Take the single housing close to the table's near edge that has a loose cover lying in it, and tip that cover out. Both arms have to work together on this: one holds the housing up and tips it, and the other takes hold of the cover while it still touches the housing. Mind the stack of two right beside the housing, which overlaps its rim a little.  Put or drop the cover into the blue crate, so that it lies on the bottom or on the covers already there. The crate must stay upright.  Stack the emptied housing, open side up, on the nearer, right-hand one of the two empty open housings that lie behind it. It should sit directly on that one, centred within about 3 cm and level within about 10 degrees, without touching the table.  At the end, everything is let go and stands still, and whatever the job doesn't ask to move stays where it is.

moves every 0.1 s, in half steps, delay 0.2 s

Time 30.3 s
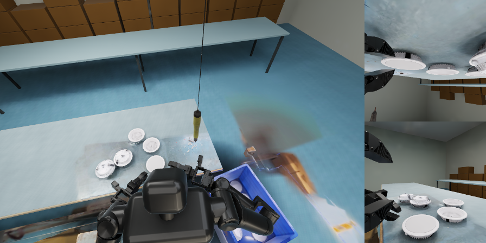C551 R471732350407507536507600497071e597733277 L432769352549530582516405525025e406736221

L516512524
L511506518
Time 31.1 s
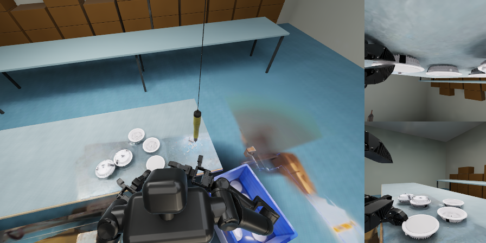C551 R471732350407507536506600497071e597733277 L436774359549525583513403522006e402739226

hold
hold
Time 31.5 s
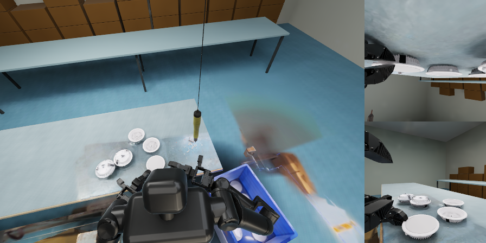C551 R471732350407507536506600497071e597733277 L436774359549525583513403522006e402739226

R493500505 L500492500
R488500508 L500482500
R473502516 L493458502500504503495
R461504524 L488438505500508503495
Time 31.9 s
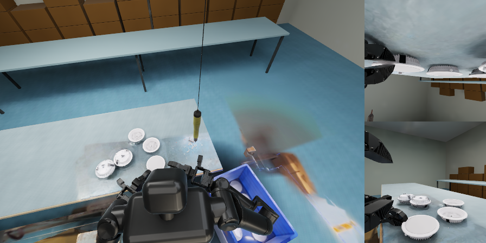C551 R471732351407507536506600497071e595735278 L437774358550526583513403522006e401739226

R451502529 L475424513502520510495
R447502531 L466422518503530515495
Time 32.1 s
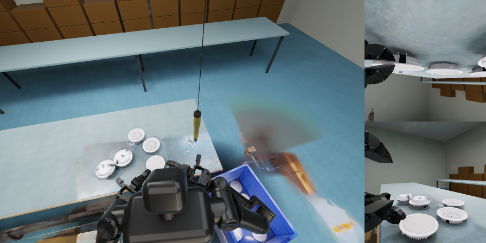C551 R467732353407507536507600497071e592738280 L436770358551527582514404523006e399738227

R444502531 L451416529504536520495
R444502531 L446420530503540521495
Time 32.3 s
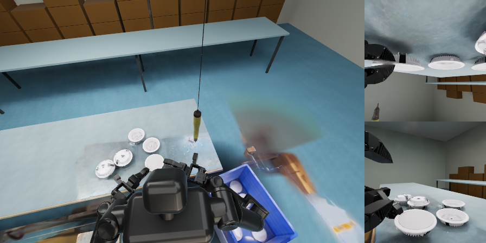C551 R462733356407507536506600497071e587743283 L434763359557529577519404522006e390736230

R447502531 L441420531505542522495
R449502532 L441422531505540522495
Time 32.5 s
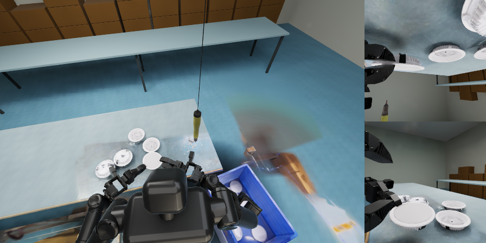C551 R457733359407507536506600497071e581747287 L430755361566533568528406519006e377731239

R453504533 L441420531503540521495
R456504533 L444420531503540521495e424356619
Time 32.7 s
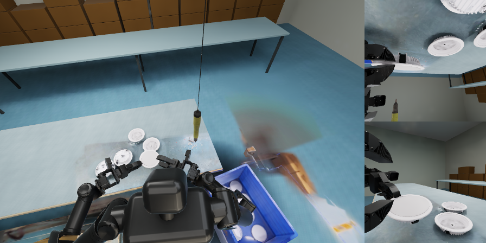C551 R453733361407507536506600497071e577749290 L426750362572536560535407514006e367724247

R461504530 L444422531503538521495
R464502527 L448430527500536521495
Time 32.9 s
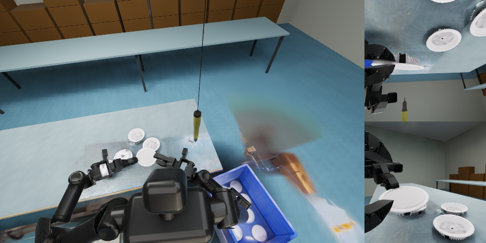C551 R447734365407507536506600497071e570751294 L419740365578542546545411506005e356709262

R475502520e466508515 L461450521500526516495
R484502513e475506508 L473466516499516510495
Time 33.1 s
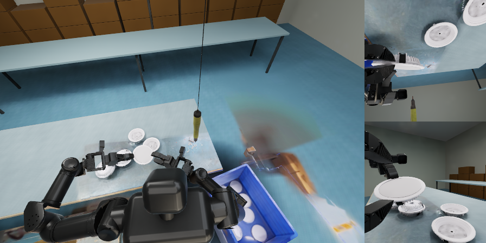C551 R443734367407507536506600497071e567752297 L415734367581546537550413500005e352696271

R493500508 L489488504499506504495
R497500503 L497494503
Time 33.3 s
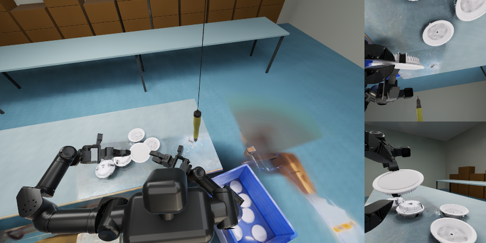C551 R440734369407507536506600497071e564753299 L411728370581551529555417494005e351680280

L502494501
L503494500
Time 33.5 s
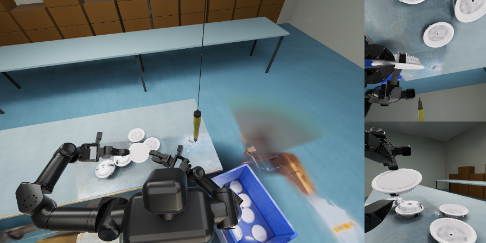C551 R440734370407507536506600497071e562753299 L409727370580553526557418493005e352676283

L503494500
L503494500
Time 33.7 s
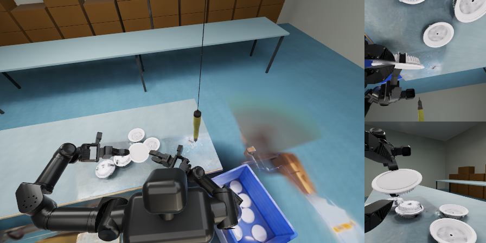C551 R440734370407507536506600497071e562753299 L409727370581553526556418493005e352676283

L503494500
L503494500
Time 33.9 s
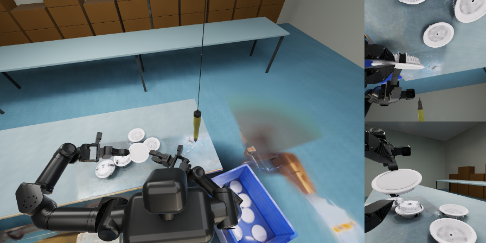C551 R440734370407507536506600497071e562753299 L409728370580553526557418493005e352676283

L504494501
L503494503
L502494501
L502494501
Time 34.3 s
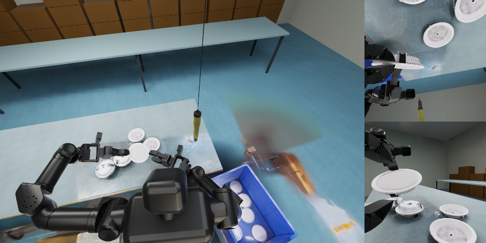C551 R440734370407507536506600497071e562753299 L409727370581553526556418493005e352676283

L502494501
L502494501
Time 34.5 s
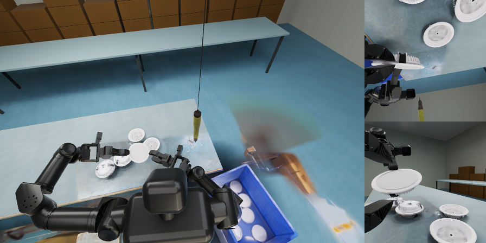C551 R440734370407507536506600497071e562753299 L409727370581553526556418493005e352676283

L502494501
L502494501
L502492501
L502494501
L503494503
L502494501
L502494501
L502494501
L502494501
L502494501
L502496501
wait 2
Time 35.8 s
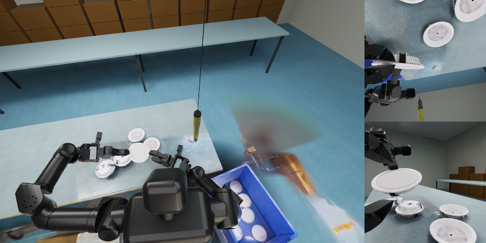C551 R439734370407507536506600497071e562753299 L409727370581553526556418493005e352676283

hold
L508494499503502505496
L517488496508502512496
L531476492513504522496
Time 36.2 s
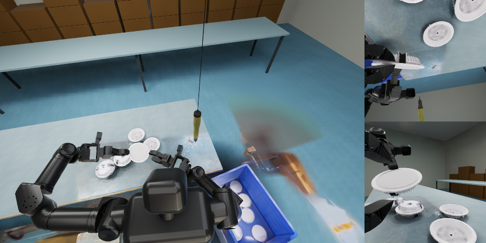C551 R439734370407507536506600497071e562753299 L409727370580553526557418493005e352677282

L539470489516504527496
L543464490519504530496
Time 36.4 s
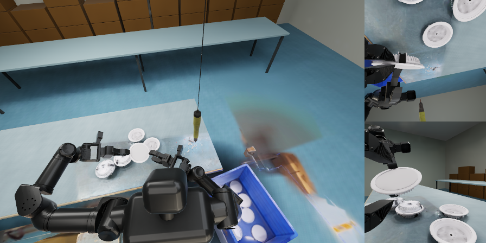C551 R439734370407507536506600497071e562753299 L411726369577558527562422490005e351678281

L542466488519504530496
L542468488516504530496
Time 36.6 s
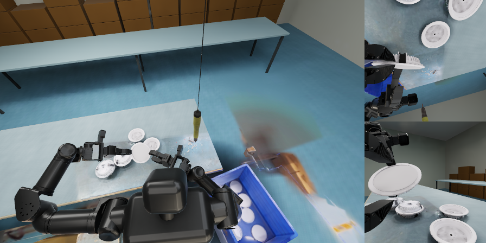C551 R439734370407507536506600497071e562753299 L414724369572563529568428487005e351679279

L540474487515504531496
L537476484514504533496
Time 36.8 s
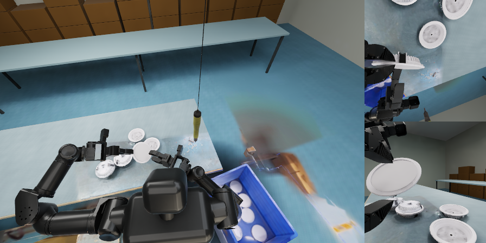C551 R439734370407507536506600497071e562753299 L419720367563570534577440481005e351680278

L537476484514502533496
L528480489512502526496
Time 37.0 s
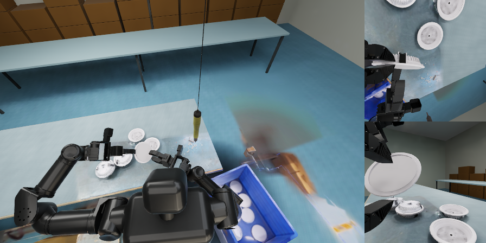C551 R439734370407507536506600497071e562753299 L422718366555575537584450478005e351678278

L522486490510502519496
L510494498505500510496
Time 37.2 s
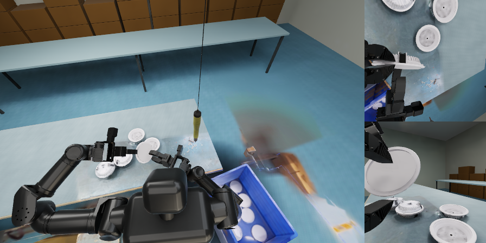C551 R439734370407507536506600497071e562753299 L426715365547579540588460475005e351675279

L504498498
hold
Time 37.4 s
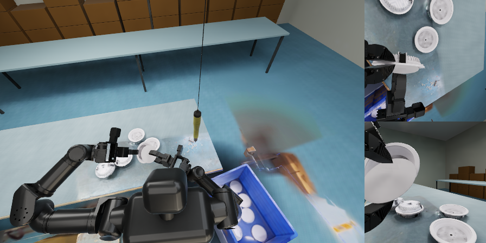C551 R440734370407507536506600497071e562753299 L427714364543580542590466474005e352673279

hold
hold
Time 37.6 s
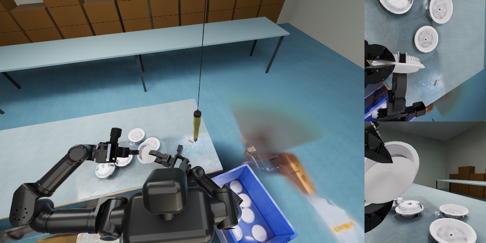C551 R440734370407507536506600497071e562753299 L428714364542580542590467473005e352672279

R503502500 L492504503498500496496
R503504500 L484506507496500489496
R507506498499500502488 L472514511490498478496
R510510498499500502488 L464520514488498471496
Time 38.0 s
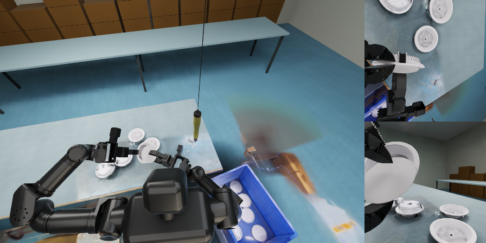C551 R439734370407507536506600498071e562753299 L427714364544580542590464473005e352673279

R510514498502500504479 L459530517485498466496
R510516498503500508485 L460536516483498462496
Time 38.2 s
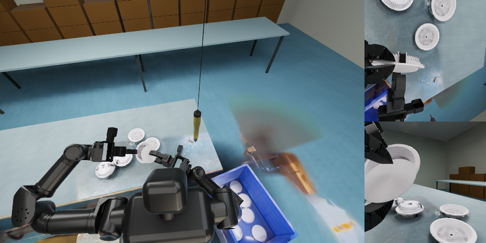C551 R440734370407506536506600497069e563753299 L425715365549578540587458474005e351675278

R511522496505500515476 L460544513483498462496
R513524498507500522482 L464548511483498462496
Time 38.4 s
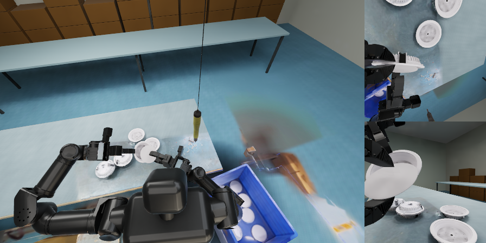C551 R441735370407503536503600499054e564753298 L421718367561571535579443477005e351679278

R511530499509500526474 L467550511483498464496
R508530499511502530481 L468552510482498466496
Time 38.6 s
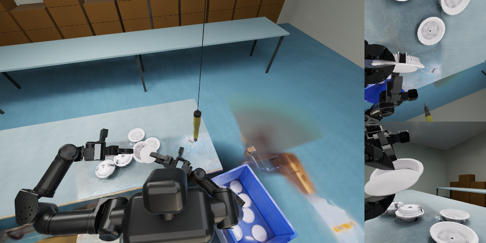C551 R442736369407495535495600502042e565753296 L417721368571563532570431480005e351681278

R504528498506500524481 L475544508485498474496
R503522497504500517488 L480538504489498482496
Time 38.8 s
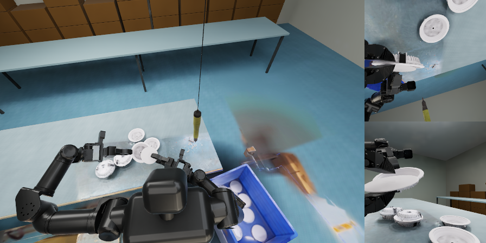C551 R443738369408483535484599507028e565754294 L414725370579554528560421483005e351680280

R502514501503500508481 L492520501494500492496
R498516499499500502485 L496512499
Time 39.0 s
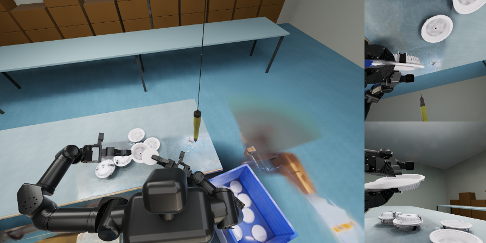C551 R443740369410475534477597509017e564754293 L412729370584548527552416487005e351678282

R500506500499500502492 L498502499
L498500499
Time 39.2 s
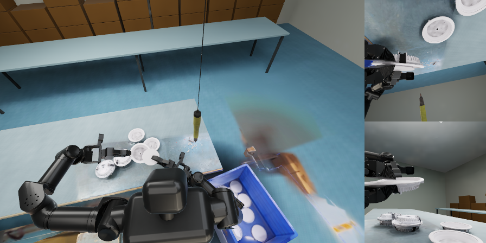C551 R443742369410473534475596510005e563754293 L411730370584547526551415489005e352677283

L501500498
hold
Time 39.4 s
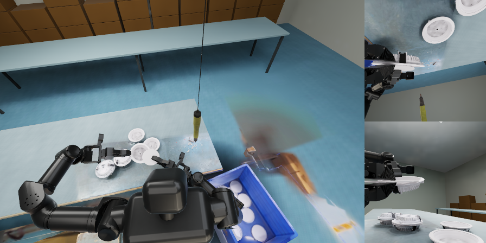C551 R443742369410473534474596510003e563754293 L411730370584547526551415489005e352677283

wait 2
R508500497
R516498493
R539494486
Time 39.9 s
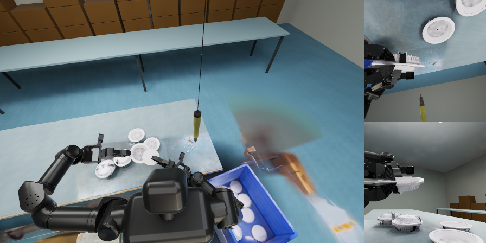C551 R443742369410472534474596509003e563754293 L411730370584547526551415489005e352677283

R558492479500502497498
R586500471497504492498 L502502501500498497496
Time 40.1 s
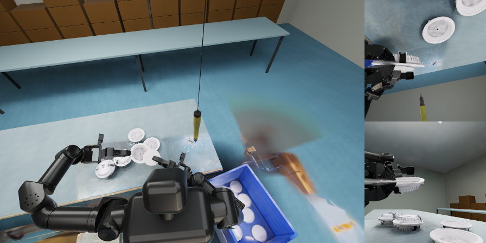C551 R446742368410472534474596509003e565754291 L411730370584547526551415489005e352677283

R605504466496506489498 L503502503500496497496
R623514464493510484498e599440419 L503508505500490497496
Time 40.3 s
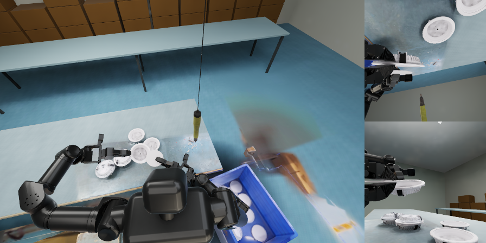C551 R452741365410474535475596508003e572752288 L411730370585547526551414489005e352677283

R630518459490514481498e601420410 L506508508501488496496
R636522456488514477498 L509512511501482493496
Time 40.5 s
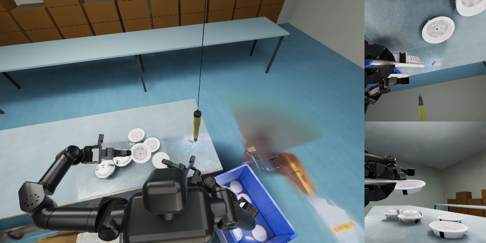C551 R464742362410478538480598507003e581746281 L412731371584546528550414490005e351678282

R637522454488514477498 L513514516502478491496
R637524454488512477498 L517516517503474490496
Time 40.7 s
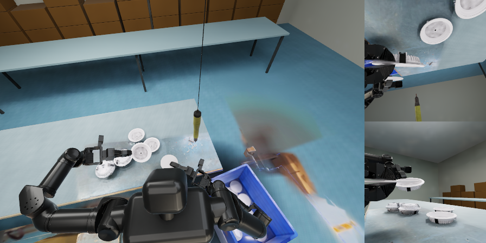C551 R478745358411487544487599504003e592737273 L412732372583545533550413493005e351682280

R634526451488512477498e562352434 L519516521503472490496
R635528453488512477498e523376412 L522516524503468487496
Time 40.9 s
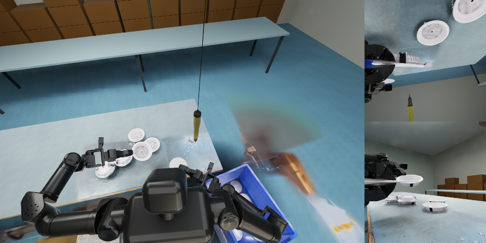C551 R489746355412493548493600501003e600727268 L413733373582543538548412496005e351687277

R637530454487514475498 L523520525503464484496
R638538455484516476498 L526524522503462484496
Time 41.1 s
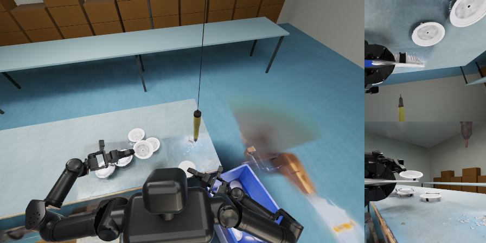C551 R506749349415504552502600496003e608709259 L415736377577539550545411501005e352699270

R635540453483516477498 L526526522503464487496
R635552453480518477498 L527526521502464486496
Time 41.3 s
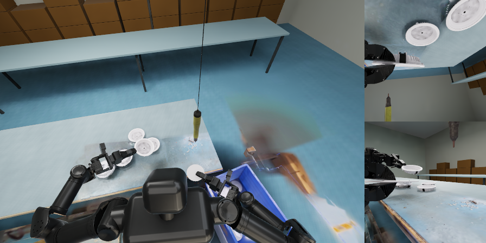C551 R520752345418513556510599491003e606699249 L417738380571534561540408506005e355708264

R631556452480518477498 L527526521502464486496
R630560450479518479498 L530526520502464486496
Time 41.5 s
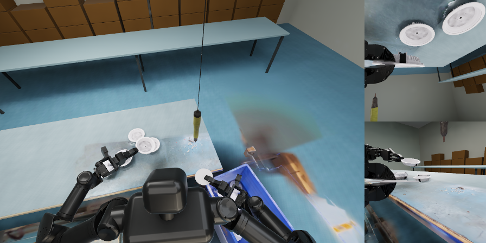C551 R533757340423523559517597484003e603692240 L418740383564531571534407510005e358715259

R628562449479518479498 L530524520503464484496
R629562448479518479498 L530522523505464485496
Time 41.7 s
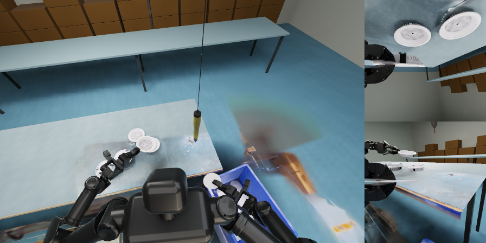C551 R546763335429533562523594475003e601686236 L420743386554528579529405513005e363722256

R628562446476518479498 L530522523505464485496
R629560448476518479498e492488491 L530518520503466484496
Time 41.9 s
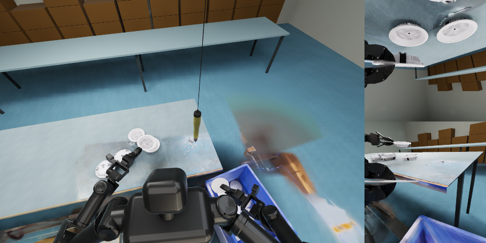C551 R559769329436543564527590466003e599682233 L422746388544524587522404516005e369730254

R628560446479516479498e495496493 L528520519502470486496
R630560450479518479498 L524516518502474489496e572554512
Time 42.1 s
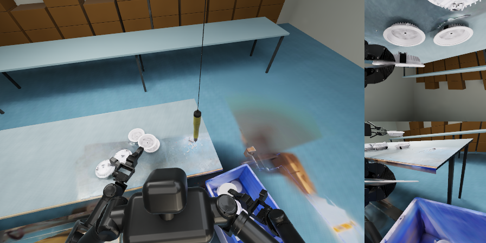C551 R572776324443553563531585457003e598680232 L424748391532521592516403517005e377738253

R628560449479518479498 L520514517502478491496
R613554455480514483498 L517512514501482493496
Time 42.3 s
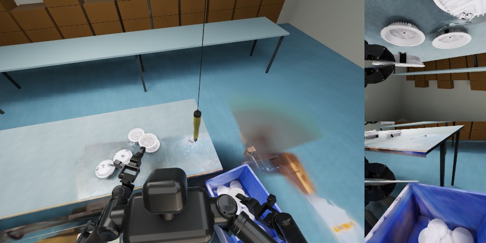C551 R585782318452562562534579449003e598679232 L426750393523519595509402518005e385745254

R600548457482512484498 L514512512501486493496
R569534472486510488498 L508506507501490496496
